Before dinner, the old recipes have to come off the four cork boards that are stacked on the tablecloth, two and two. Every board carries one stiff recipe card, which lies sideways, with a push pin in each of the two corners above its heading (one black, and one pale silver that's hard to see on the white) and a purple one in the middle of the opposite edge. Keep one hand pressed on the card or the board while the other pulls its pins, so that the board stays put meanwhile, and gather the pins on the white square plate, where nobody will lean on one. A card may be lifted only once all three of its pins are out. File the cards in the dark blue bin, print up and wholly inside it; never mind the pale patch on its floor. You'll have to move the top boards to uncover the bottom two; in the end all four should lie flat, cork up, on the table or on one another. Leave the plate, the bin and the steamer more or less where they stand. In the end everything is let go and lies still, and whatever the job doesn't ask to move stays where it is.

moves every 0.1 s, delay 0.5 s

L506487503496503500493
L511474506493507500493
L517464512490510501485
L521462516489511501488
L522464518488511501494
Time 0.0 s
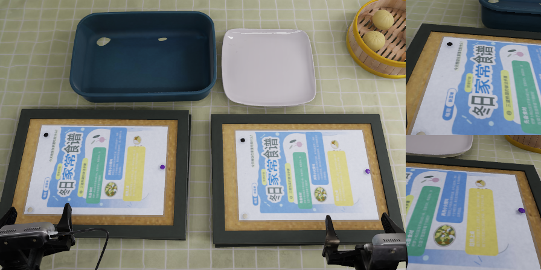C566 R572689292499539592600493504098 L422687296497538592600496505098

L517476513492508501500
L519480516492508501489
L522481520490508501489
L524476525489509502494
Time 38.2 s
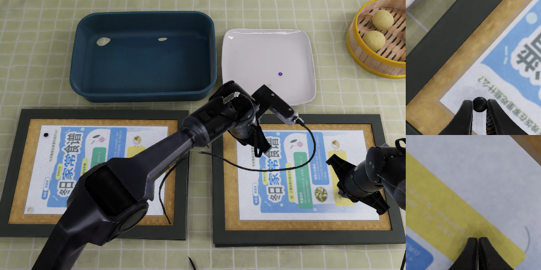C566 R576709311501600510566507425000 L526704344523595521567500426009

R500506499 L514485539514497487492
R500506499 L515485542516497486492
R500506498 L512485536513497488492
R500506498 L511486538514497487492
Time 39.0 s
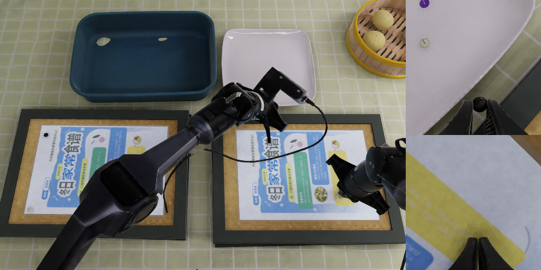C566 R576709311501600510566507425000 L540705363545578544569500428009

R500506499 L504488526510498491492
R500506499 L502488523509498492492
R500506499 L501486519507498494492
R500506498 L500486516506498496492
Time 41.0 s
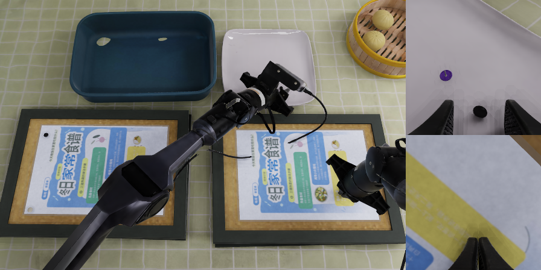C566 R576709311501600510566507425000 L547711379556558559572501430034

R500506499
R500506499
R500506498
R500506499
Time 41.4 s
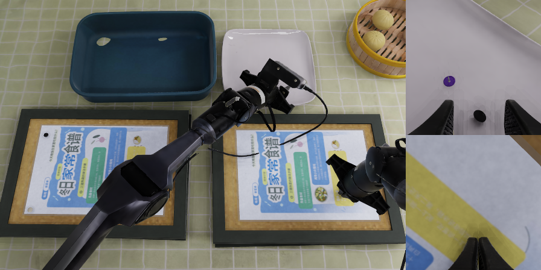C566 R576709311501600510566507425000 L547709379557557559572500431034

R500506498
R500506498 L500486495501501501500
R500506498 L500472491502502501500
R500506499 L500475493
R500506499 L502473485502503502500
R500506498 L503475476502504505500
R500506498 L504474468502505508500
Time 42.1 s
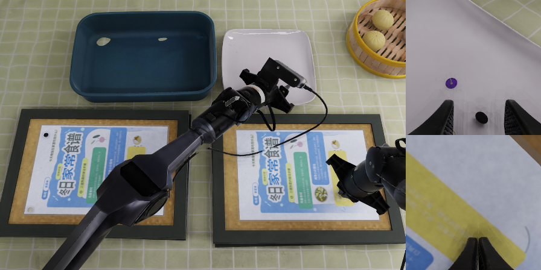C566 R576709311501600510566507425000 L547708379556557560572501431034

R500506498 L506480474502505506500
R500506498 L505484470502505507500
R500506499 L502489464502506509500
R500506498 L500490457502507512500
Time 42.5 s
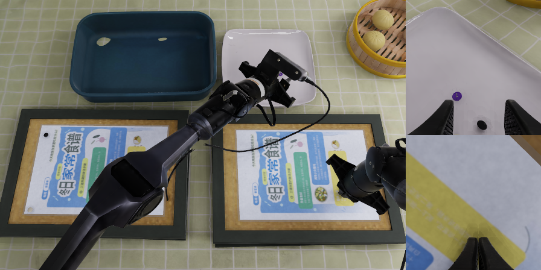C566 R576709311501600510566507425000 L545697377556556560571503430034

R500506498 L502492466502506509500
R500506498 L501496465502506510505
R500506498 L498500461502507512505
R500506498 L496503457502507514500
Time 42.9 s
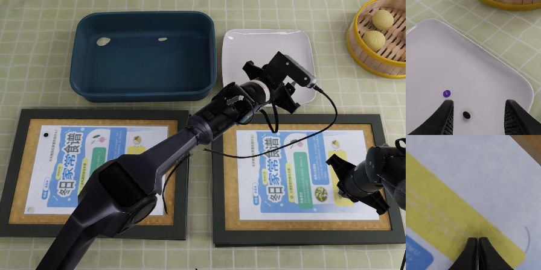C566 R576709311501600510566507425000 L546689368555559560567511427034

R500506498 L496506454504509515500
R500506498 L494508453504509516500
R500506498 L494510459504508514500
R500498499 L492512460504508515500
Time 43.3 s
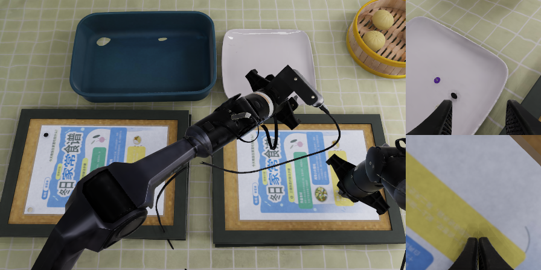C566 R576709311501600510566507425000 L544686357552562558560521423038

R501491499 L491514459505509516500
R501490499499500500500 L492513465504508514500
R498483500500503500514 L491515464505509514505
R495478501501506501508 L489517463507510516505
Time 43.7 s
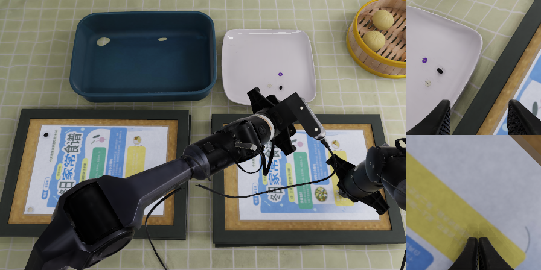C566 R576709311501600510566507425000 L542686344547567557549534419038

R495481501500506501505 L491514471505508513500
R488488499500511502516 L490515469506509514500
R481495498499517502518 L488516467508510515500
R476497496499523503527 L486519462510513518500
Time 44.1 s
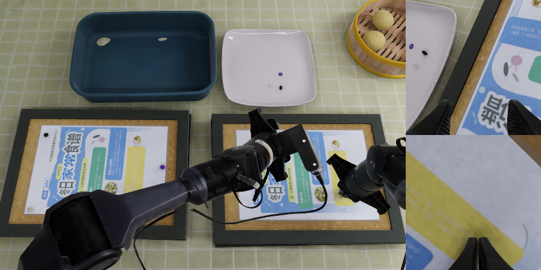C566 R576708310501600509566506425004 L538689333542571557535545418040

R474498495498525503519 L486521461511514519500
R475499493498525502528 L487519463512515518505
R477500492498524502519 L487517466512515516505
R485500494498518501509 L490512477509510511500
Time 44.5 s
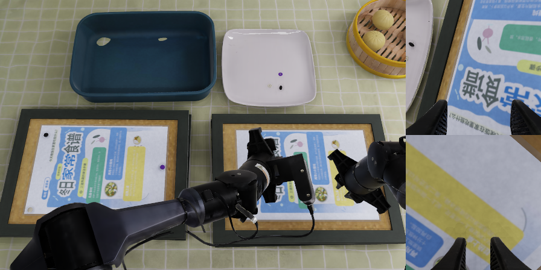C566 R573704310500600509557507419025 L535693323538572558519555419042

R487501493498516501519 L492509480508509510500
R488501492498514500519 L492508482507509509500
R488501492497514500510 L492508481508509509500
R491501492497512500500 L493508485506507507500
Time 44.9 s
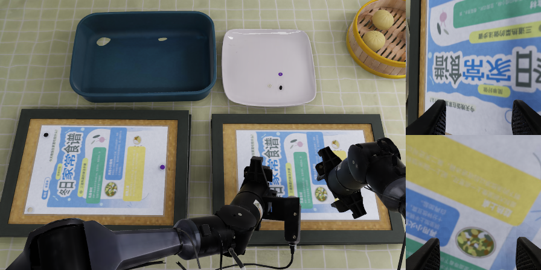C566 R564704310500600508534508406061 L531698311535571561494567426047

R493502493497510500517 L494506487505506506500
R494502493498508500516 L494504489505505505500
R495502493498507500508 L494504489505505505500
R495502493498507499500 L494504489505505505500
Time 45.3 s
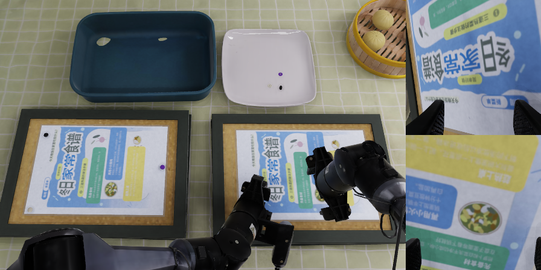C566 R559704309499600508517508402080 L528700305536568563481572433047

R495502494498507499500 L494505490505505505500
R495501494498507500500 L494505490504505505500
R497501495498505500500 L495504492503503504500
R499502496498503499500 L496503495502502503500
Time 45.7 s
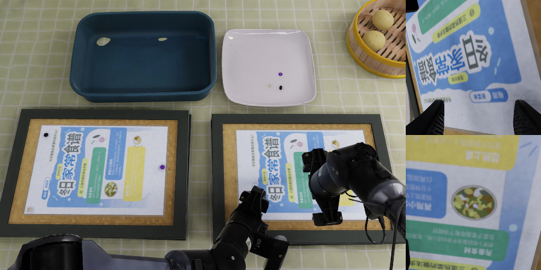C566 R557704307499600507507507401095 L527701302537567565473574439047

R500502496 L497503497
R500501496 L497503498
R501501496 L497503498
R501501496 L497503498
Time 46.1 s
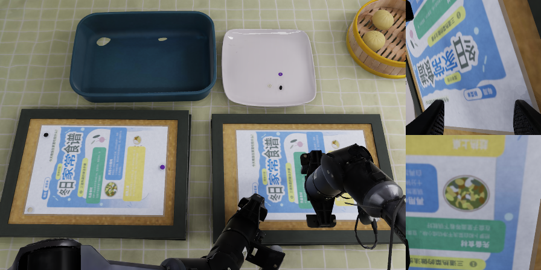C566 R555704307500600507501507400095 L526701299539565565468576443047

R501501497 L497503498
R501501498 L498502499
hold
hold
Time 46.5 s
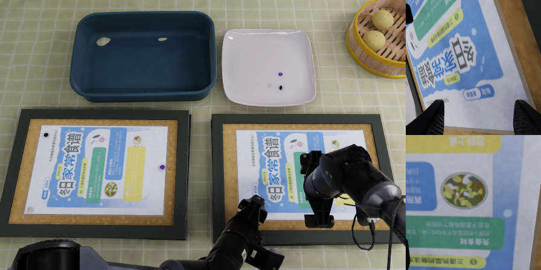C566 R555704307500600507499507400095 L526701299539565565467576444047

hold
hold
hold
R500503500
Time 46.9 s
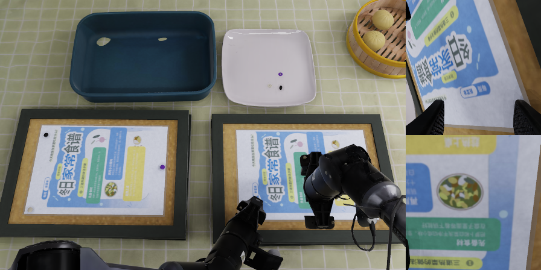C566 R555705306500600506499506400095 L525702299538565566466576444047

R500506501
R500508501
R499509502
R499508503
R499508503
R499509503
R499508503
R499505503
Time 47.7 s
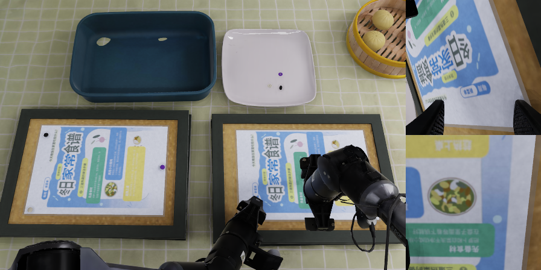C566 R555707305501600503499503400095 L525702299538565566466576444047

R499502503
R499502503
R499502503
R499502503
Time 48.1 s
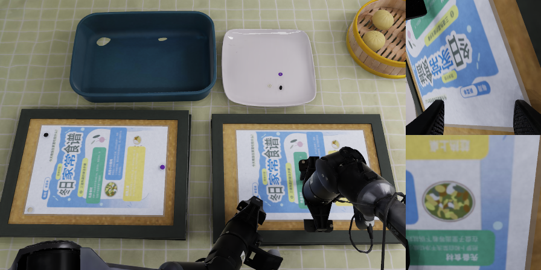C566 R555709305501600503499503400095 L525702299538565566466576444047

R499501503
R499501503
R499501503
R499501505
R499502506
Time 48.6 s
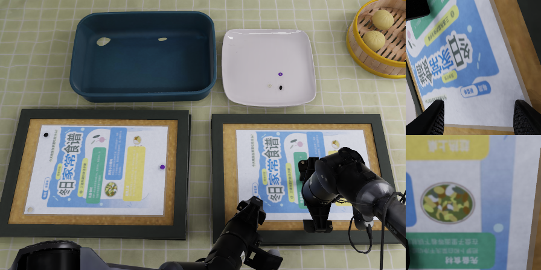C566 R555710305501600503499503400095 L525702299538565566466576444047

R499502509
R499502512
R498502514
R499502515
R499502516
R499502516
R499502517
R499502516
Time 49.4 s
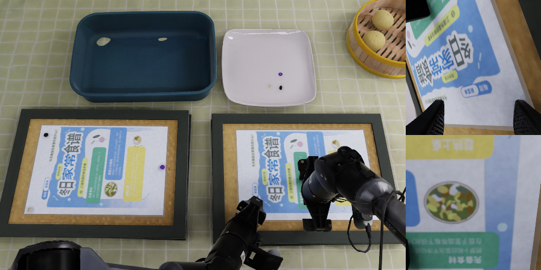C566 R555710306501600504499504400096 L525702299538565566466576444047

R499502517
R499502517
R499502516
R499503515
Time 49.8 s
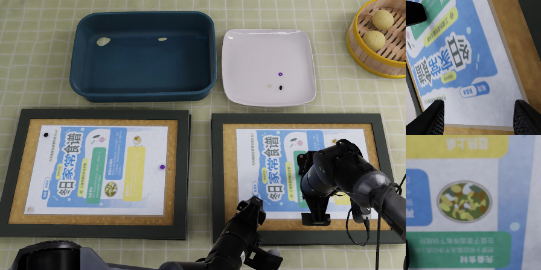C566 R555710308502600503499503400096 L525702299538565566466576444047

R499503513
R499502513
R499502510
R499501507
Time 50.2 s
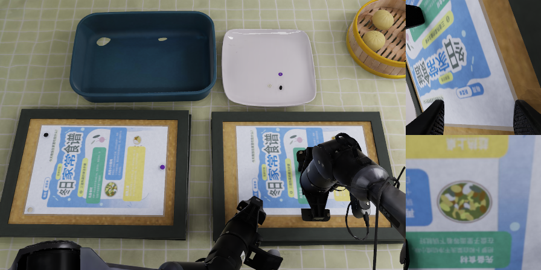C566 R555710311502600503499503400096 L525702299538565566466576444047

R499500506
R499499506
R500499507
R500498507
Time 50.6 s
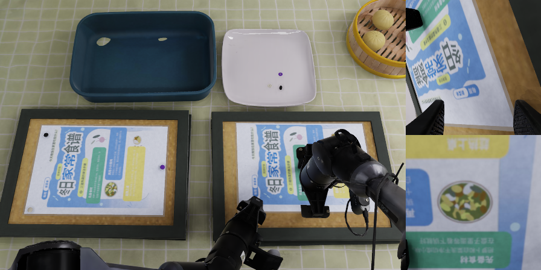C566 R555710312502600503499503400096 L525702299538565566466576444047

R499497508
R499496509
R499492510
R500488510
R500484510 L503501506
R500481509 L506501511
R500481508 L509500519
R500483507 L512498522
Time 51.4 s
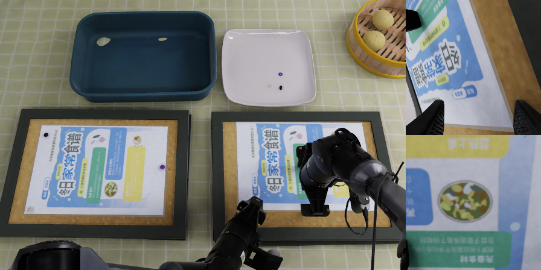C566 R555709313501600503499504400096 L525702299538565566466576444047

R500484507 L513498521
R500486507 L511498516
R499487506 L509499514
R499488505 L508499511
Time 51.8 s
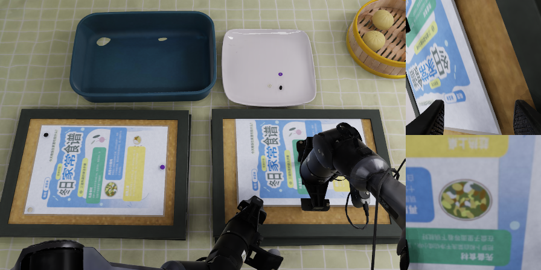C566 R555707315501600504499504400096 L526703301537565566465576445047

R499489505 L508499510
R499489505 L507499510
R499489505 L507499510
R500490505 L507499510
